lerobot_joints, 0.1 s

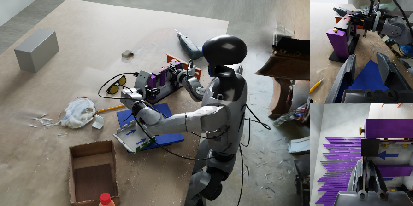R joints -2 -12 13 -24 85 -51 -23, 303 -278 143, 83 -56 -2, -1 2 -100, 5. L joints -78 30 -62 34 -53 12 -69, 302 -79 155, -26 -89 -37, -96 25 9, 36. Camera -112 938 1047, 28 -70 -66, -93 -38 0
{"right_j1.pos": -1.5, "right_j2.pos": -12.2, "right_j3.pos": 13.0, "right_j4.pos": -24.5, "right_j5.pos": 84.8, "right_j6.pos": -50.6, "right_j7.pos": -23.4, "right_grip.pos": 6, "left_j1.pos": -78.3, "left_j2.pos": 29.9, "left_j3.pos": -62.0, "left_j4.pos": 34.5, "left_j5.pos": -53.4, "left_j6.pos": 11.6, "left_j7.pos": -69.3, "left_grip.pos": 44}

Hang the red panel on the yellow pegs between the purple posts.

{"right_j1.pos": -0.8, "right_j2.pos": -11.4, "right_j3.pos": 13.2, "right_j4.pos": -23.1, "right_j5.pos": 86.4, "right_j6.pos": -50.5, "right_j7.pos": -21.2, "right_grip.pos": 0, "left_j1.pos": -78.3, "left_j2.pos": 29.9, "left_j3.pos": -62.0, "left_j4.pos": 34.5, "left_j5.pos": -53.4, "left_j6.pos": 11.6, "left_j7.pos": -69.3, "left_grip.pos": 44}
